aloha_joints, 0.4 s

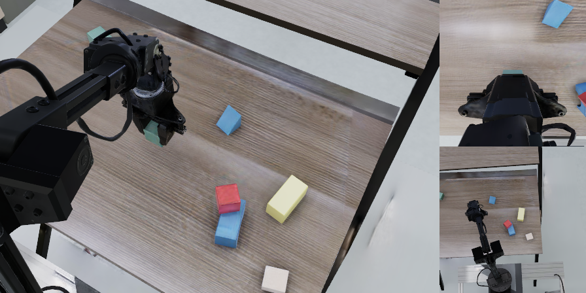R joints 16 10 20 0 59 16, 297 93 65, 1 1 -100, 0 -100 -1, 30. Camera 25 -164 592, 47 26 -85, 49 -87 0
[0.282, 0.178, 0.356, 0.007, 1.028, 0.272, 0.54]

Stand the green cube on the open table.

[0.302, 0.249, 0.375, 0.004, 0.954, 0.284, 0.42]
